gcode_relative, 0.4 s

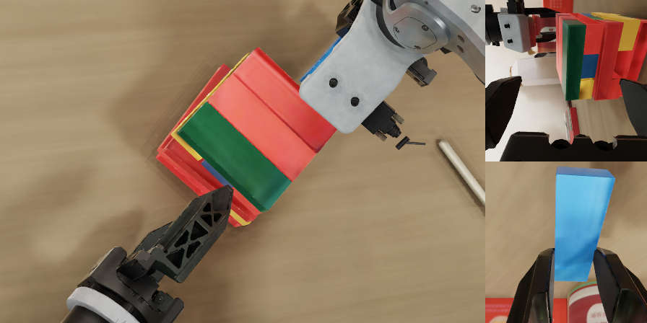R 372 -51 69, 14 -9 -99, 46 89 -1, 27. L 196 57 90, 86 -46 -21, -19 10 -98, 82. Camera 101 194 703, 22 -25 -94, 20 -93 29

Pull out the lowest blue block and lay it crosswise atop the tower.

T1 G91 G1 X-5.4 Y4.6 Z37.3 A-0.2 B0.2 C0.2 S24.0
T2 G91 G1 X-0.5 Y0.5 Z-9.5 A0.0 B0.0 C0.0 S81.8
